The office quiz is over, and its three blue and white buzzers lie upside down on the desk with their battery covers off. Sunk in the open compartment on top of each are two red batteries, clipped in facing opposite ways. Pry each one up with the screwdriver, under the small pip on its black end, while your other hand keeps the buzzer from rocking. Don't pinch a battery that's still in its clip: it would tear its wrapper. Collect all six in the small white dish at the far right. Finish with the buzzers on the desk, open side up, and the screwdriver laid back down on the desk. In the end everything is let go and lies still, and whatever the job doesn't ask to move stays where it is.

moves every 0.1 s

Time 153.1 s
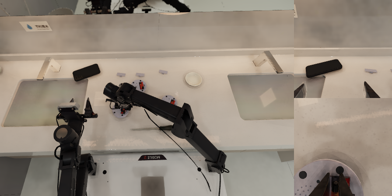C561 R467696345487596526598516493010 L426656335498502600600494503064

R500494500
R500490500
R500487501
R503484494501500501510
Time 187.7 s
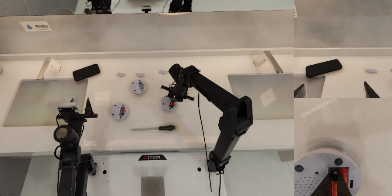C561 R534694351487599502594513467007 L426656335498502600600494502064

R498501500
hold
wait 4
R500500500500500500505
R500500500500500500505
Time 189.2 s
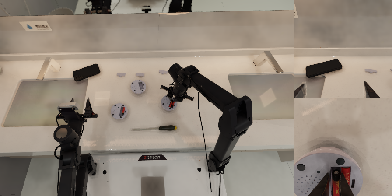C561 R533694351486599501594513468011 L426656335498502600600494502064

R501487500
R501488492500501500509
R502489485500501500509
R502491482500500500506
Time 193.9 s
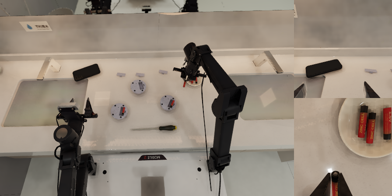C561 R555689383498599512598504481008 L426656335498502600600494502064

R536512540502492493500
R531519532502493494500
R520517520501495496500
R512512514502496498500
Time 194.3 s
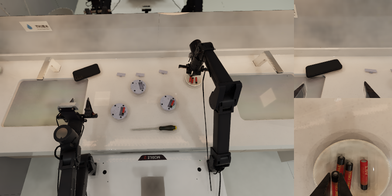C561 R565696394503599514599499487008 L426656335498502600600494502064

R506504507502498499500
R503501504
R502501501
R502500500
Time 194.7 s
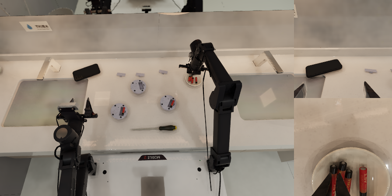C561 R565697396503599516599499488005 L426656335498502600600494502064

R502500499
R502500499
R500500500
R500500500
hold
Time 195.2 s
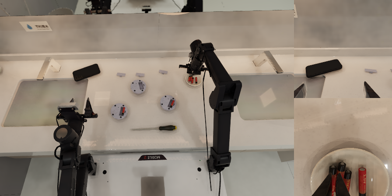C561 R565697396504599516599498488005 L426656335498502600600494502064

hold
hold
R498485497500500500516
R496470495500500500516
R481468475497504502509
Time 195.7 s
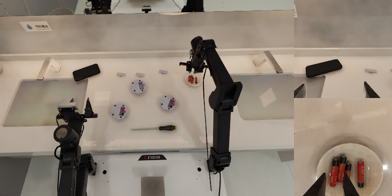C561 R564690395504599516599498488019 L426656335498502600600494502064

R468476455494508504500
R459487442492510506500
R457492441494512507500
R458497442494513507500
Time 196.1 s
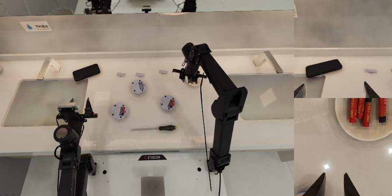C561 R551686372501600506597501478020 L426656335498502600600494502064

R457497444494513508500
R456500444495512507500
R457503443495511506500
R467506457497508504500
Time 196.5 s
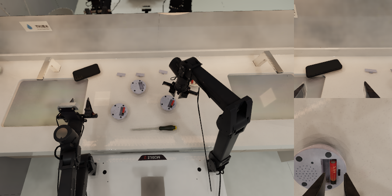C561 R536686350495600499594504467020 L426656335498502600600494502064

R477507472499506503500
R489504489500504502500
R496500496
R499499500
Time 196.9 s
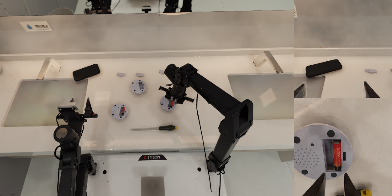C561 R532688345494600498593505463020 L426656335498502600600494502064

hold
hold
hold
R499506495501500501500
R498512492502499503500
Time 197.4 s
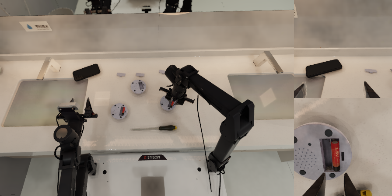C561 R533689343493600499593506463020 L426656335498502600600494502064

R497513494502498503500
R496511498502498502500
R497509500
R497508500
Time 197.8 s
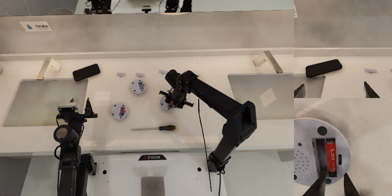C561 R532693342491600500593508464020 L426656335498502600600494502064

R498505501
R498504501
R499503500
R499502500
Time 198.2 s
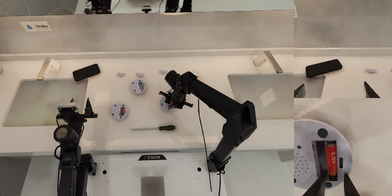C561 R532694342491600501593509464020 L426656335498502600600494502064

R499501500499499500487
R499501500499499500487
R499501499500499500493
hold
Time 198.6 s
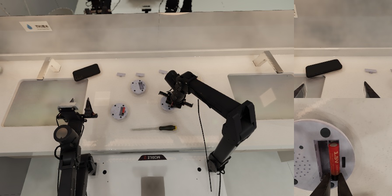C561 R532695342491600500593509464008 L426656335498502600600494502064

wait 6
R501498500
R501495500
R501490500
R501486500
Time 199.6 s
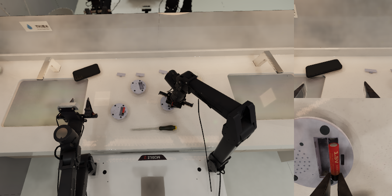C561 R532693342491600500593509465008 L426656335498502600600494502064

R511483509501498498500
R521481518502494496500
R539490535503493495500
R552500545502492494500
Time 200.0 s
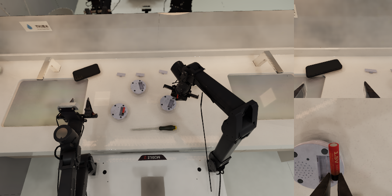C561 R540688352493600503595507470008 L426656335498502600600494502064

R559503550502491494500
R557502550503490494500
R555503549503490495500
R554505549503490495500
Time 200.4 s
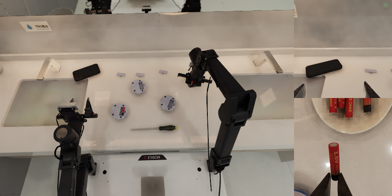C561 R561689373498600507598503480008 L426656335498502600600494502064

R546514541502491495500
R539523534502492496500
R523523522501494497500
R514517515502496498500
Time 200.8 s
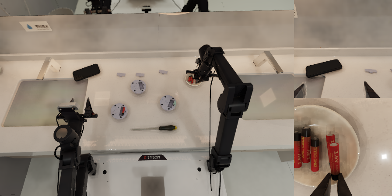C561 R573697384502600508599499488008 L426656335498502600600494502064

R506507508
R503502504
R502501502
R500500500
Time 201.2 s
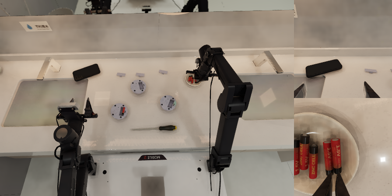C561 R574698385502600509599499490004 L426656335498502600600494502064

hold
hold
hold
hold
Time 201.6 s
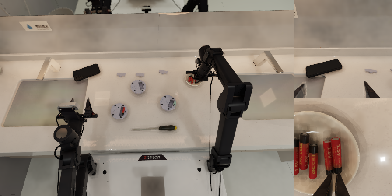C561 R574698385502600509599499490004 L426656335498502600600494502064

R498484499500500500517
R495469497500500500517
R472468486501500501509
R451476474501500503500
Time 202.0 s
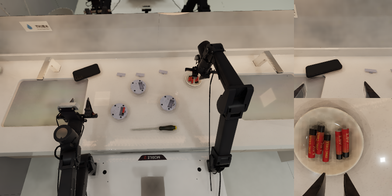C561 R568689382502599511600499490020 L426656335498502600600494502064

R435486470502500504500
R433493471503501505500
R433497473504502504500
R433497474504502504500
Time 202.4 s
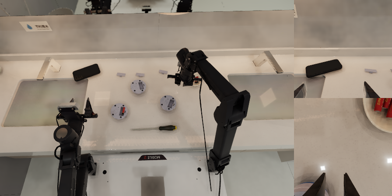C561 R542686369498599513600503493020 L426656335498502600600494502064

R434497475504503504500
R435497474504503504500
R435497474505503504500
R435496474505503504500
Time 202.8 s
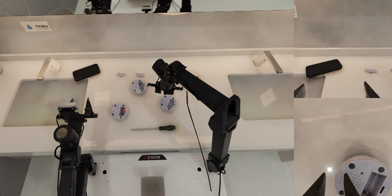C561 R516685357493598518599508493020 L426656335498502600600494502064

R435497474504503504500
R434498475504503504500
R434500474504502504500
R435499474504502504500
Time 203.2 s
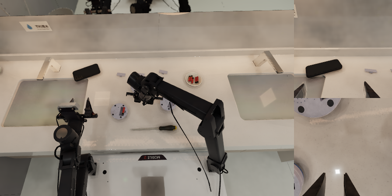C561 R490684345488597523599514494020 L426656335498502600600494502064

R436502474503503503500
R437505474502503502500
R454509480
R471511486
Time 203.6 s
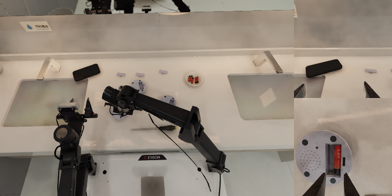C561 R468687334485596525598517494020 L426656335498502600600494502064

R489506497501503499500
R499502502
R501499502
R501499502
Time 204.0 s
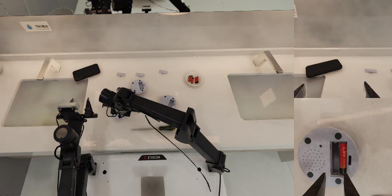C561 R466688333486596526598517493020 L426656335498502600600494502064

hold
hold
hold
hold
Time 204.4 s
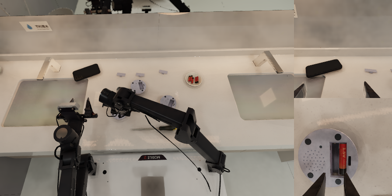C561 R466688334486595526598517492020 L426656335498502600600494502064

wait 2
R502507498494499498500
R504512495488498497500
R505515493487497497500
R504514493490497498500
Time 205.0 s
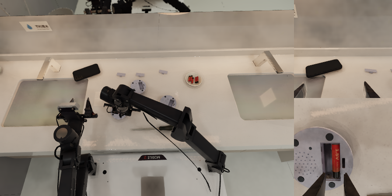C561 R468692333489598516599512491020 L426656335498502600600494502064

R500510495495498499500
R498509497497498500500
R499508498
R498506498
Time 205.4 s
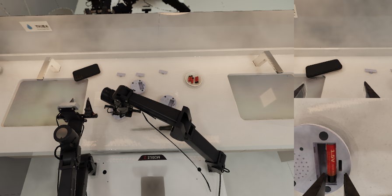C561 R468695332491599513599510492020 L426656335498502600600494502064

R498503499
R498500499
R498499499499500501487
R498499499499500501487
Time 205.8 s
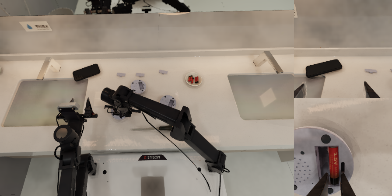C561 R468695332490599513599511492011 L426656335498502600600494502064

R499500498499499501494
R500501498
hold
R499498498
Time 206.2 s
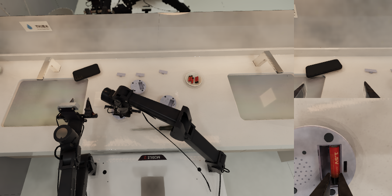C561 R468696332490599512599511492009 L426656335498502600600494502064

R499498498
R500498499
hold
hold
